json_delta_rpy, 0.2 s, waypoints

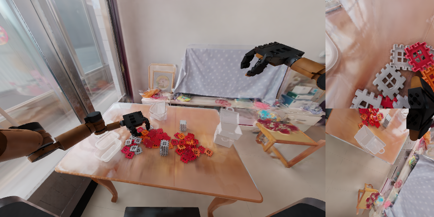R 743 -516 498, 34 12 -93, -88 38 -27, 68, tips -95 -70 153, -115 -140 155, -92 -159 153, -37 -91 42, -19 -109 35. L 697 164 18, 0 -13 -99, 89 -44 6, 63, tips -96 71 152, -111 136 154, -88 156 151, -37 91 42, -18 109 35. Base. Head 0 36. Camera 91 -3 685, 81 0 -58, 0 -100 0

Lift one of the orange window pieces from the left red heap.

{"right": {"position": {"x": 0.1, "y": 0.0, "z": -0.6}, "rotation": {"roll": 0.1, "pitch": -0.3, "yaw": -0.1}, "grip": 0.45, "thumb": {"thumb_x": 0.3, "thumb_y": 0.2, "thumb_z": 0.1}, "index": {"index_x": 0.5, "index_y": 0.6, "index_z": 0.0}, "middle": {"middle_x": 0.6, "middle_y": 0.8, "middle_z": 0.0}, "ring": {"ring_x": -0.2, "ring_y": -0.2, "ring_z": -0.3}, "little": {"little_x": -0.4, "little_y": -0.3, "little_z": -0.7}}, "left": {"grip": 0.41, "middle": {"middle_x": 0.7, "middle_y": -1.2, "middle_z": -0.7}, "ring": {"ring_x": 0.0, "ring_y": 0.1, "ring_z": 0.1}, "little": {"little_x": -0.5, "little_y": 0.3, "little_z": -0.9}}, "base": {"forward": -0.3, "left": -0.2, "turn_left": 0.0}, "head": {"pan": 0.0, "tilt": -0.3}}
